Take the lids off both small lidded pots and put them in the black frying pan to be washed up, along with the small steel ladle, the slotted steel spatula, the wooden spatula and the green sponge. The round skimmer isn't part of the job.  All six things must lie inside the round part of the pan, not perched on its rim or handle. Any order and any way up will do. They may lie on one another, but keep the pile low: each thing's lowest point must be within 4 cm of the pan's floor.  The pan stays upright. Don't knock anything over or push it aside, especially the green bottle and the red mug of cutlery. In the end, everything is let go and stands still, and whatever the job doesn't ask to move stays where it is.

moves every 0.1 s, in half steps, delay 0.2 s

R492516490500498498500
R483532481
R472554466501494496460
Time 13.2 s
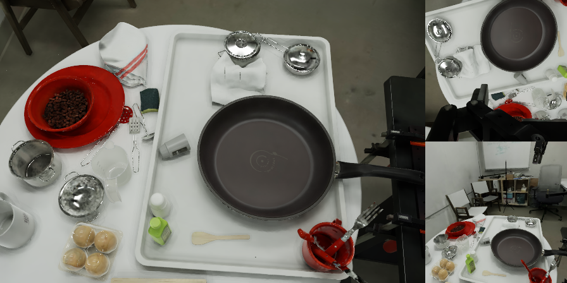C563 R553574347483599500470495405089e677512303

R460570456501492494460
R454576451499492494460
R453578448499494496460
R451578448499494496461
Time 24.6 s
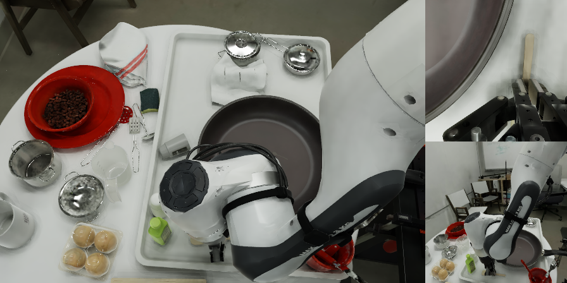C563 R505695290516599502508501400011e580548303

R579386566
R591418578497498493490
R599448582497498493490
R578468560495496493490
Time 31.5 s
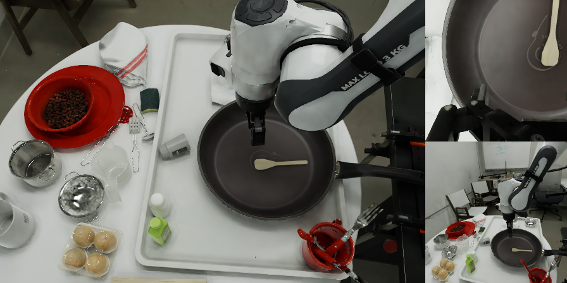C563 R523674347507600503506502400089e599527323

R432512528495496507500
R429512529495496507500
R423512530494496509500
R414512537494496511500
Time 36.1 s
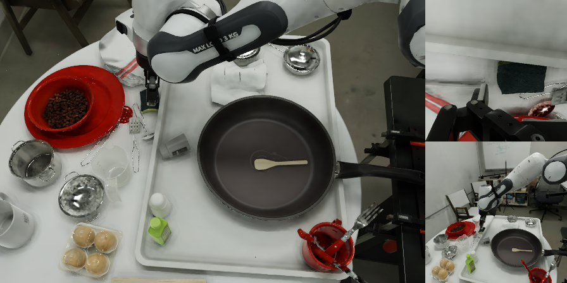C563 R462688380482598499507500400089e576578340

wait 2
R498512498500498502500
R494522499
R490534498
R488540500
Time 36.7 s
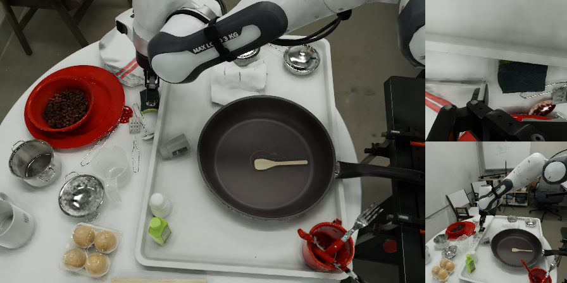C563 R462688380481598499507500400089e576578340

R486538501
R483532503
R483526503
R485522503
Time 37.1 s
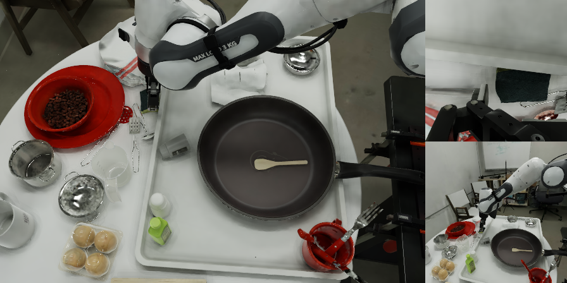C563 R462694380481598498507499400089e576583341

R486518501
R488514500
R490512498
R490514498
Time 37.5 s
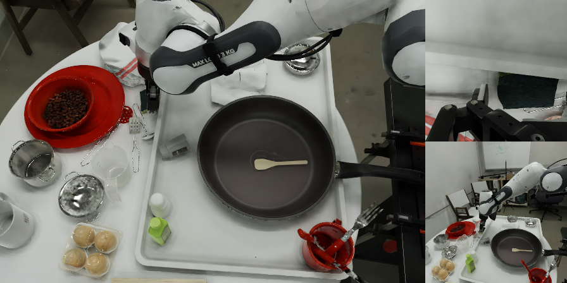C563 R460697380480598498507500400089e575588341

R493510497
R494506497
R497502495
R497500495
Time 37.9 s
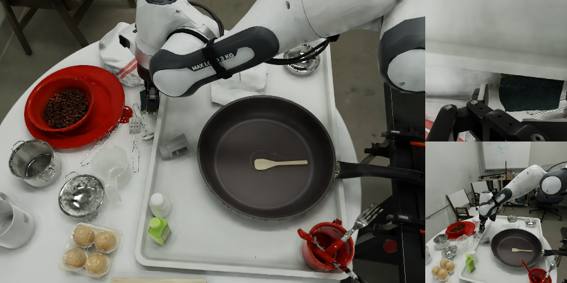C563 R459699380479598498507500400089e575591341

R497498493
R501498494
hold
R504500503
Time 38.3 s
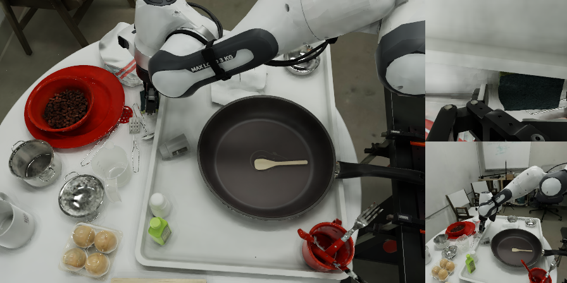C563 R459699380479598498507500400089e575592340

R505502505
R503502507
R503502505
hold
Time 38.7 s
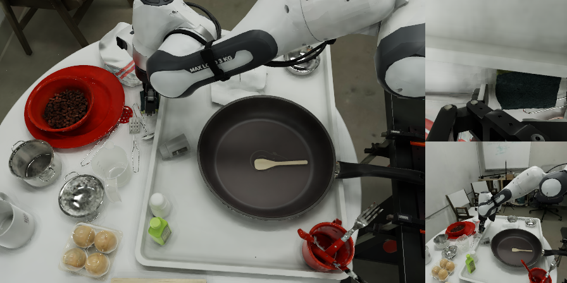C563 R459699380480598498508500400089e575593340

hold
hold
R500500498500500500460
R500500500500500502460
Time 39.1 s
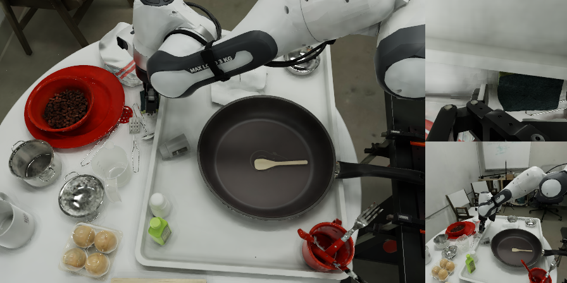C563 R459699380480598499508500400089e575593340

R500500500500500502460
R500500500500500502460
R500500500500500502460
R500500500500500502460
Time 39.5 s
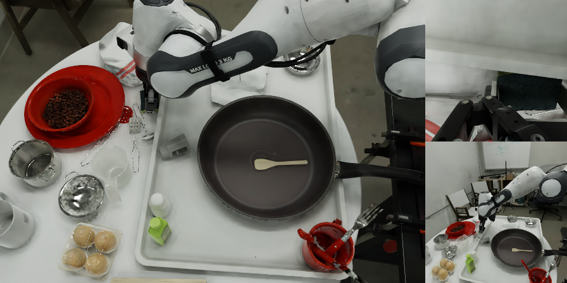C563 R459699380480598499508500400062e575593340

R500500500500500500460
R500500500500500502460
hold
hold
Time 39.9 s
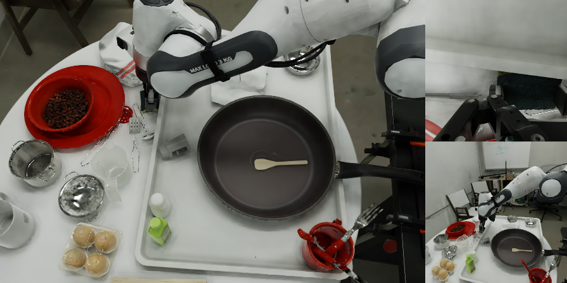C563 R459699380480598499508500400058e575593340

hold
hold
hold
hold
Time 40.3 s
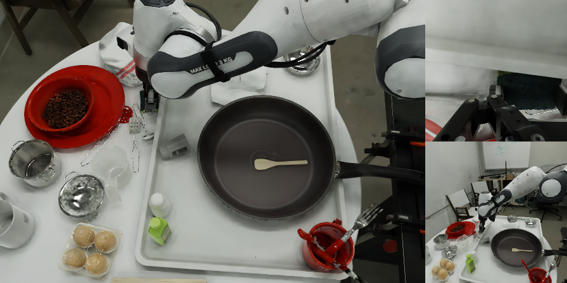C563 R459699380480598499508501400058e575593340

R504498499
R504498499
R504498499
hold
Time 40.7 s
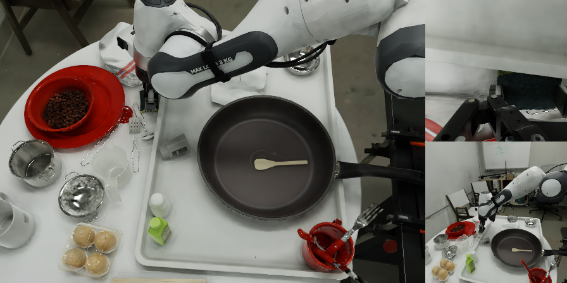C563 R459699380479598499508501400058e575592340

hold
hold
hold
hold
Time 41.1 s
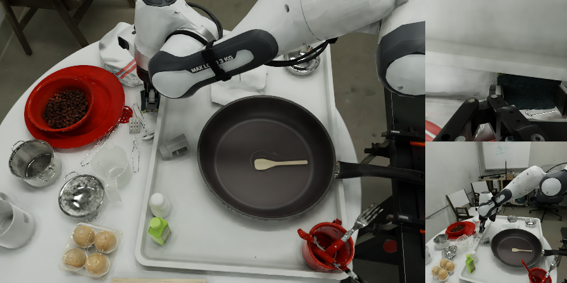C563 R459699380480598498508500400058e575592340

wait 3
R498484500
R498472500
R498440500
R502412498
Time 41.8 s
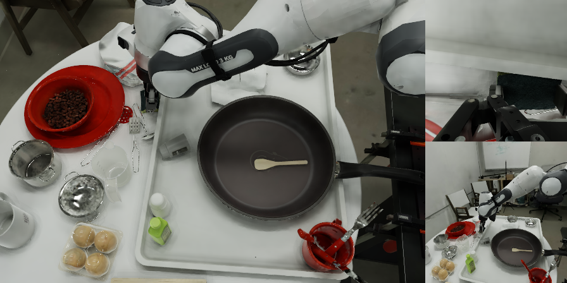C563 R459699380479598498508500400058e575591340

R524388490499496496490
R548374483500492492490
R579400470500490490490
R603430462500490490490
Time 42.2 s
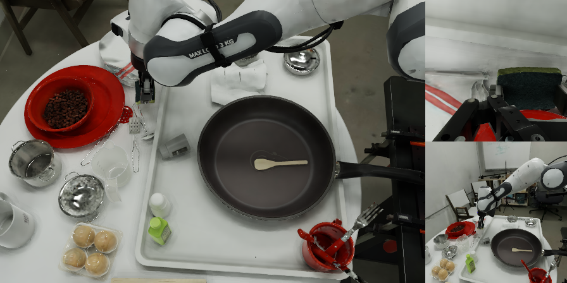C563 R458687380478598499509501400058e576581340

R616460459500492490490
R593482469499494494490
R591492468501494496490
R591494470501494496490
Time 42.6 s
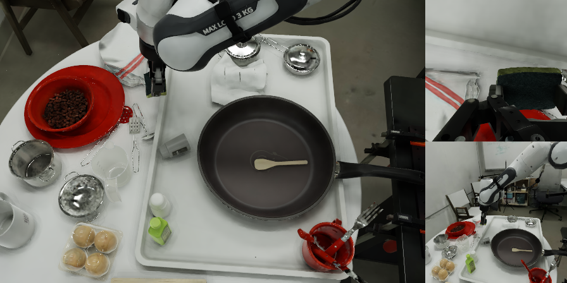C563 R468676376482598498514500401058e580562340

R596494467503494496490
R572492475
R572488475502494500490
R576486476502492500490
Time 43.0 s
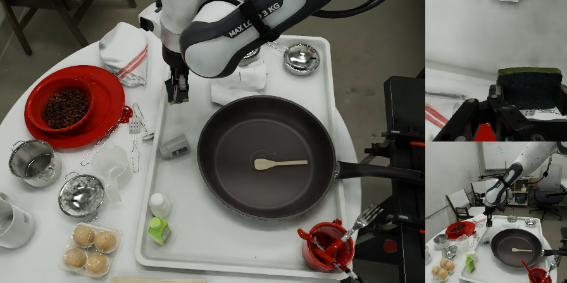C563 R481677371485599497517499401058e585551339

R584488473502492500490
R565488482502494500490
R565486480504494501490
R567486478504494501490
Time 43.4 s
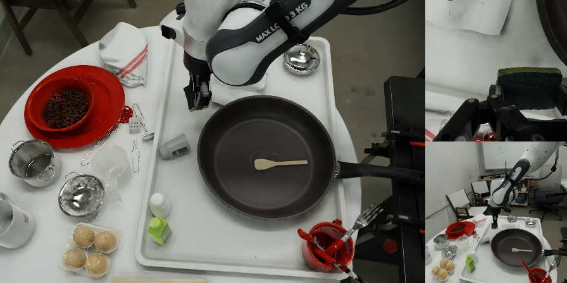C563 R493677367487599496521499402058e589543337

R576486474504494501490
R556486482504494501490
R558486483504494501490
R560486483504494501490
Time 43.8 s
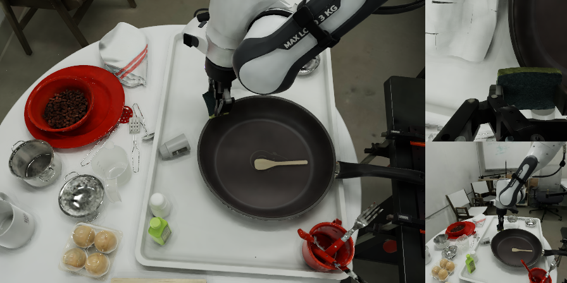C563 R504677362489599496523499403058e594536336

R571488479504492501490
R552488485504494501490
R552498485504494501490
R552508485504492503490
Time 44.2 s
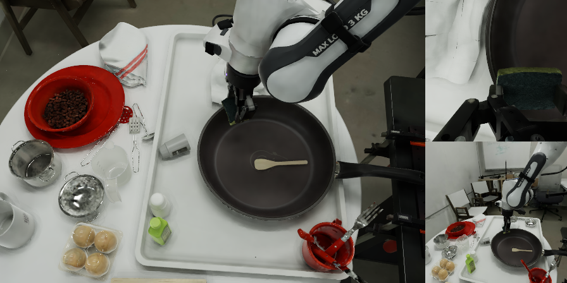C563 R516677358491599496526499404058e599531334

R558520483504492503490
R545538488504492501490
R525546497504492501490
R504548503504492503490
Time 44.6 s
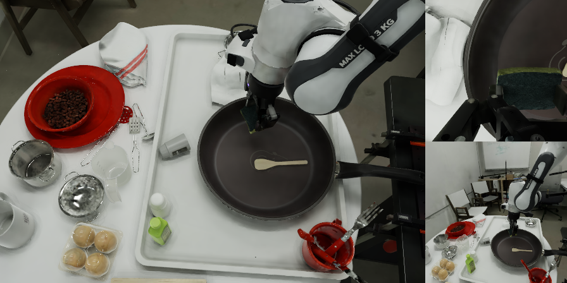C563 R527680354492600496530498404058e601529333

R488548510504494503490
R481548515504496503490
R476536518504496503490
R474532521505498505490
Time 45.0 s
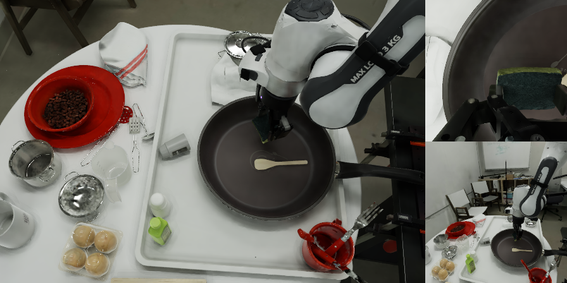C563 R533686351494600495532498405058e600530334

R469528523505498505490
R469528523505498505490
R470530521
R470530521
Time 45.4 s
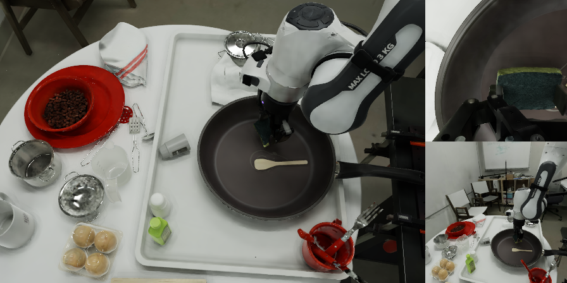C563 R534690351493600495533498406058e598532335

R470532521
R468528520
R466522520
R463516522
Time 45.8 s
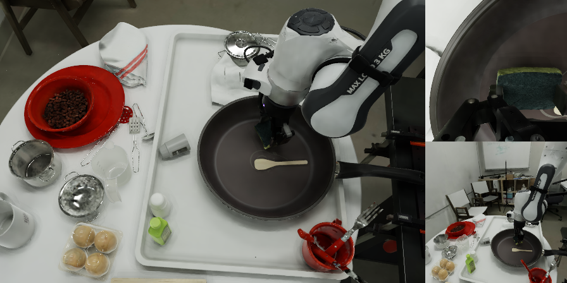C563 R535692351493600495533498406058e597533336

R463514522
R461512521
R466512520
R471510513
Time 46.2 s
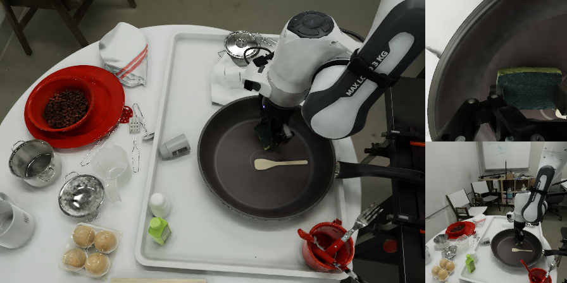C563 R535693351493600496534498406058e596535336

R480506506
R490502500
R496498499
R502494498
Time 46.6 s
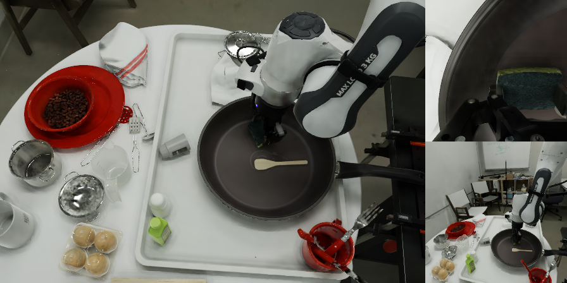C563 R531695353492600497535500406058e594537337

R504494499
R504494501
R504494499
R504494499
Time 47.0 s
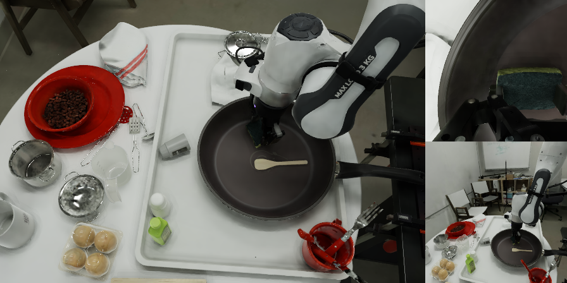C563 R530695353492600497534500406058e594537337

R504494499
R504494499
R504494499
R504494499
R504494499
R506496499
R507498497
R504500499
hold
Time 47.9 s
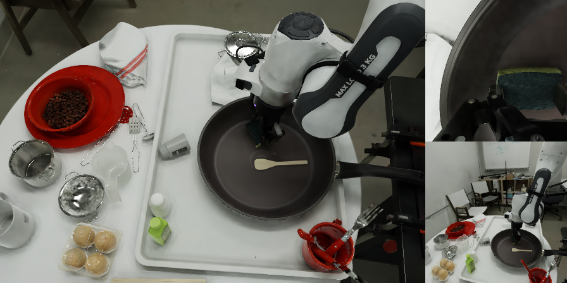C563 R530695353491600498534501406058e594537337

hold
hold
hold
R500500500500500500523
R500500500500500500523
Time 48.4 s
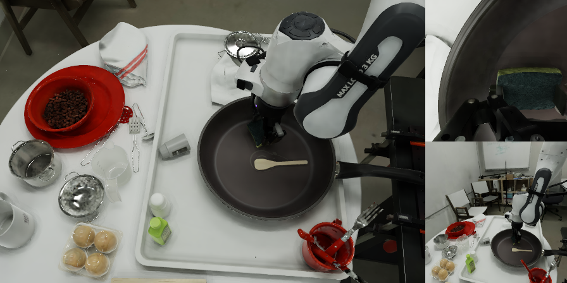C563 R531695353492600497534500406058e594537337

R500500500500500500523
R500500500500500500516
R500500500500500500507
hold
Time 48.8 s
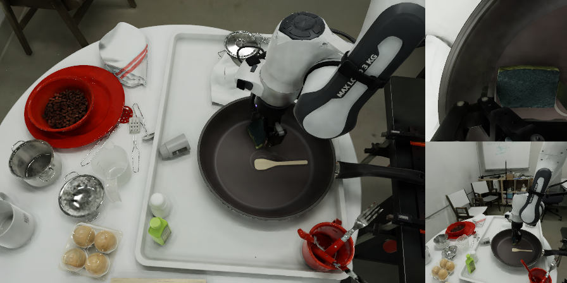C563 R531695353492600497534500406077e594537337

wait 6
R498480500
R496458501
R494432501502490498460
R494414497503478494460
R483412495505464493460
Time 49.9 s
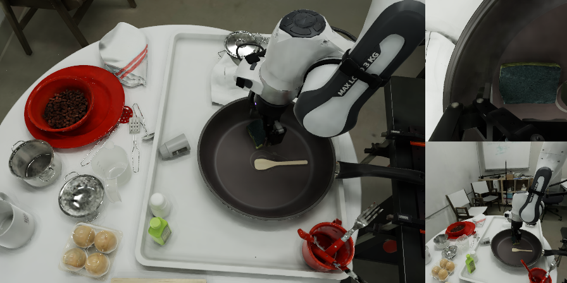C563 R530692354491600498534501406079e596535336

R469416494508454491460
R450436495508448491460
R431456497510446492467
R415478498510444492477
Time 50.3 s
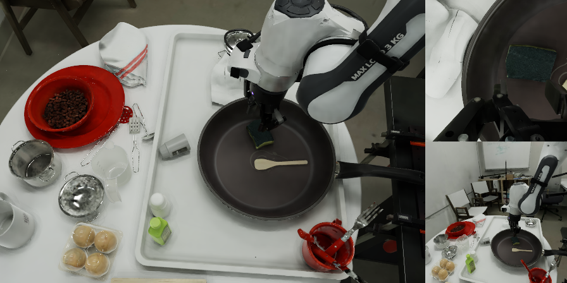C563 R527680354492600501548505413044e601529333

R407494499510444492486
R400506499508444491495
R398518501508444489500
R396524503508444489500
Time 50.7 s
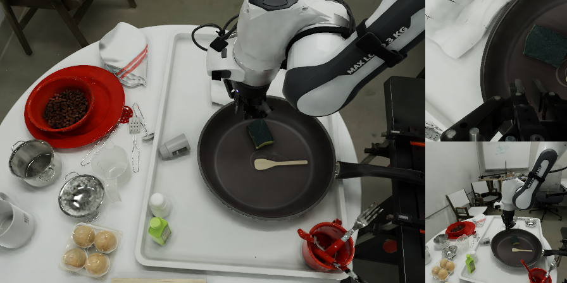C563 R517673354494600506570508429016e600528330

R393526504508446489500
R392526502508446491500
R390524502508444491500
R390524502510444492500
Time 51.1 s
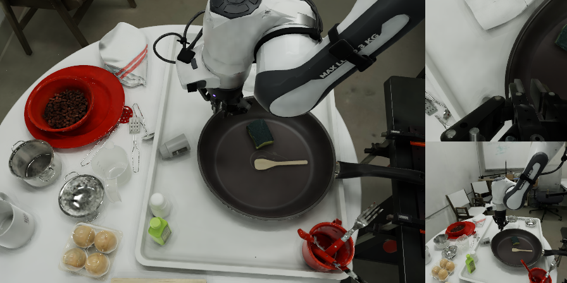C563 R504673355495599511586509451016e595533331

R392524502510444492500
R392526502510446490500
R392526500508446489500
R390530502508446489500
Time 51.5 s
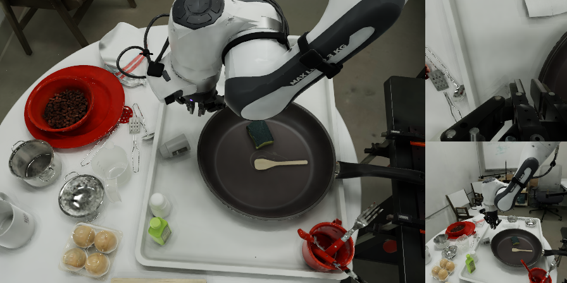C563 R491672356494599516597509476016e589541331

R390532502508444491500
R392540502508446491500
R398546501508448491500
R421544499505462493500
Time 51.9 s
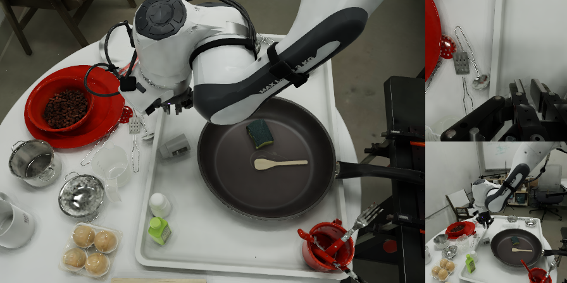C563 R477673356493598520600507504016e583549331

R433552498503464493500
R445556498503468493500
R451556499503468493500
R460552496503474494500
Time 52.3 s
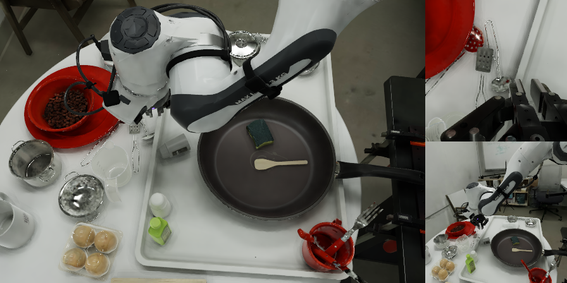C563 R467676357490597523597504524016e578559331

R466550496501480494500
R472546495499486496500
R476542496499488496500
R481540494499490496500
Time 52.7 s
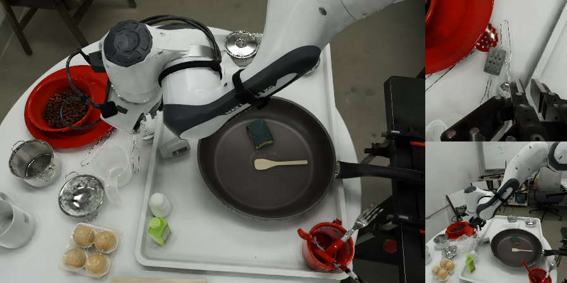C563 R463681357489596524593502535016e575565331

R483540495499492496500
R483540493499492496500
R485536493499492496500
R489532494497494495500
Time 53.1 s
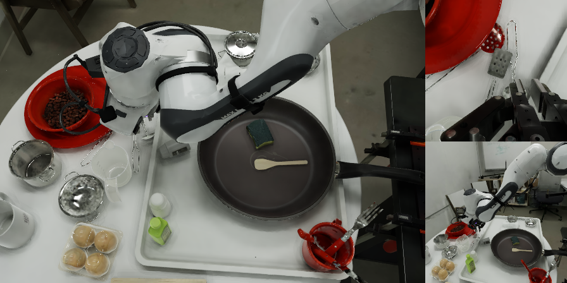C563 R461683358488596525592501539016e574569331

R491528494497496495500
R493524495497498495500
R495522493
R496522491497498495500
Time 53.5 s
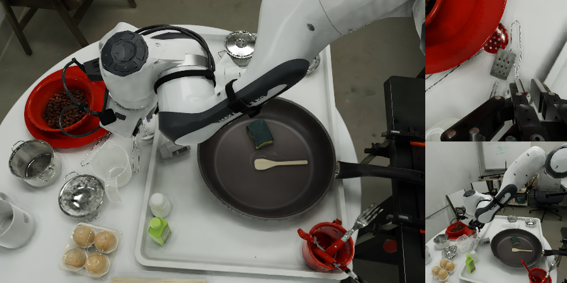C563 R460685358488596525591501541016e573572331

R496520491
R495514493
R494506497
hold
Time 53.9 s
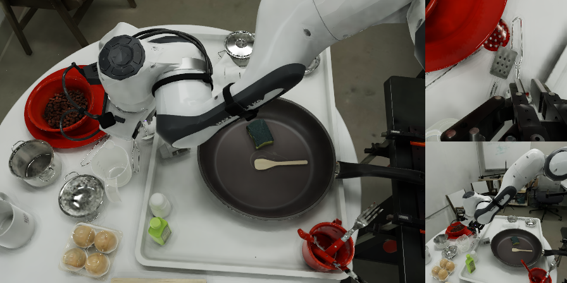C563 R460687357490596524591499541016e573574330

R498496498
R502496498
R503498496
R505498497
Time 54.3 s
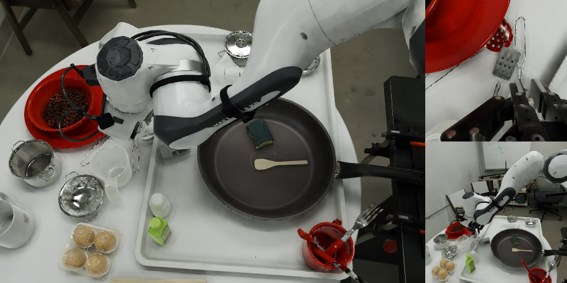C563 R459688357489597524591500542016e573576330

R504498499
R504498499
R504498501
R504498501
R504498501
R504498501
R504498501
R504498501
R504498501
R504498501
R504498501
R504498501
R503506505494496497500
R502516509489492496500
R500526512491494496500
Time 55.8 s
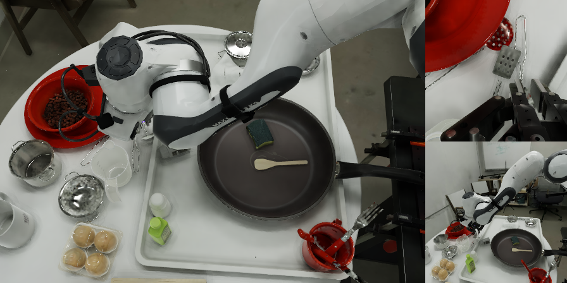C563 R459688356490597523591500542016e573576330

R493530513492498499500
R488536512
R482538507
R478536506
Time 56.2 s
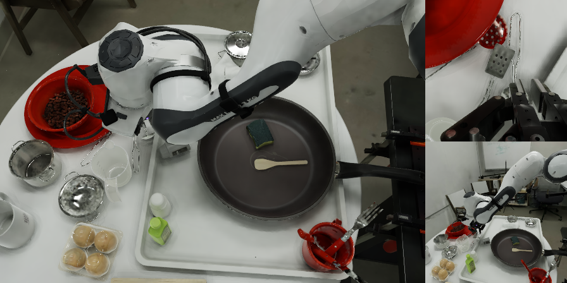C563 R461690358492598520590498544016e573576331

R478534506
R478530506
R481530505
R483530505
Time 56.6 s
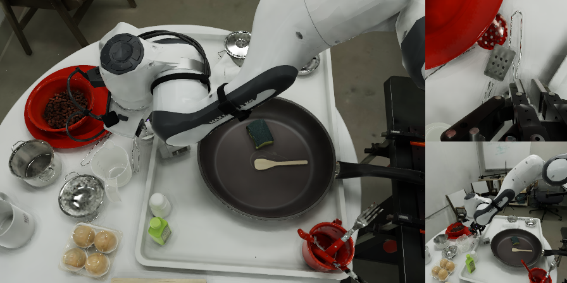C563 R461693358493598520590498544016e573579332

R483526505
R485524503
R485520503
R485518503
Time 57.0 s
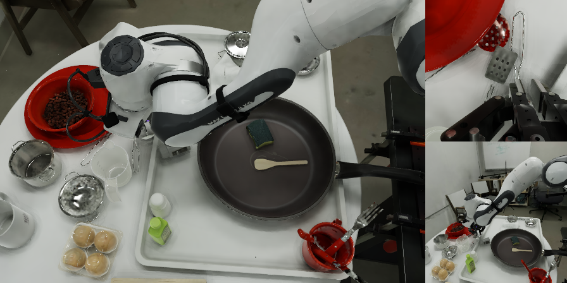C563 R460694359492598519590498544016e572581332

R485516503
R486516501
R485512503
R487506506
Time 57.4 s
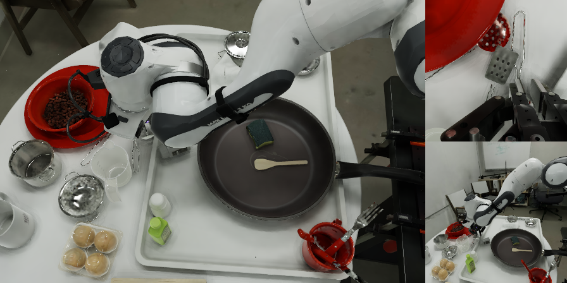C563 R460695358492598519590498544016e572582332

R488498508
R491492506
R493490505
R498492502
